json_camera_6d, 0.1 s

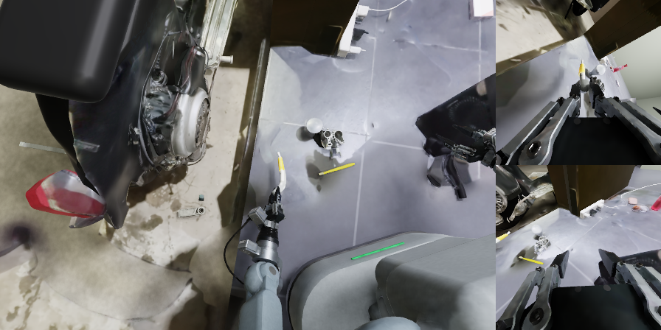R 601 -99 923, -44 -56 70, 83 -55 9, 59. L 95 83 1022, 20 -82 54, 61 -33 -72, 14. Camera 1284, 0 -18 -98
{"right": {"position": [0.601, -0.099, 0.923], "rotation": [-0.337, -0.620, -0.709, 0.832, -0.549, 0.085], "gripper": 0.059}, "left": {"position": [0.095, 0.083, 1.022], "rotation": [-0.771, -0.470, -0.430, 0.606, -0.334, -0.722], "gripper": 0.014}}

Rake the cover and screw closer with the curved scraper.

{"right": {"position": [0.601, -0.099, 0.923], "rotation": [-0.337, -0.620, -0.709, 0.832, -0.549, 0.084], "gripper": 0.060}, "left": {"position": [0.104, 0.087, 1.044], "rotation": [-0.750, -0.493, -0.442, 0.620, -0.287, -0.730], "gripper": 0.001}}
